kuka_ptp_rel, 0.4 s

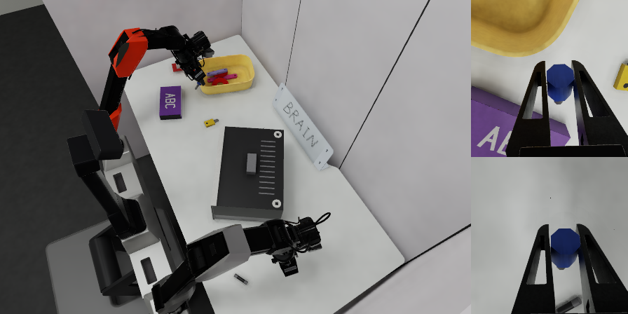R joints -9 115 -88 48 0 6, 367 -393 82, 26 1 -97, -18 -98 -5, 17. L joints 5 119 -102 55 -5 -10, 409 352 109, 33 -7 -94, 19 -97 14, 17. Camera 107 -571 1157, 23 45 -86, 90 -45 0

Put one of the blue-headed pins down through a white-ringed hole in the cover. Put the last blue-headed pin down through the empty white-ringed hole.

R: PTP_REL {A1 1.21, A2 -4.15, A3 6.96, A4 -9.28, A5 1.07, A6 -1.03}
R: GRIP(0.0)
L: PTP_REL {A1 -6.30, A2 -0.42, A3 -0.63, A4 -4.41, A5 1.46, A6 -2.36}
L: GRIP(3.2)
